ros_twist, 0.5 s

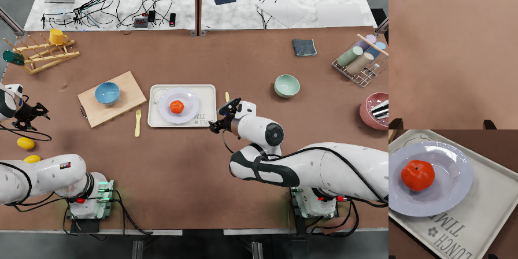R 280 -74 195, 51 40 -76, 61 -79 0, 80. L 288 774 131, -4 3 -100, 78 -62 -4, 71. Camera -97 20 1040, 36 1 -93, 0 -100 -1

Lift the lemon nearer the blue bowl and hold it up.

right_twist: {linear: {x: 0.000, y: 0.000, z: 0.000}, angular: {x: 0.00, y: 0.00, z: 0.00}}
right_gripper: {position: 0.080}
left_twist: {linear: {x: -0.073, y: 0.114, z: -0.005}, angular: {x: -0.03, y: -0.02, z: 0.23}}
left_gripper: {position: 0.079}
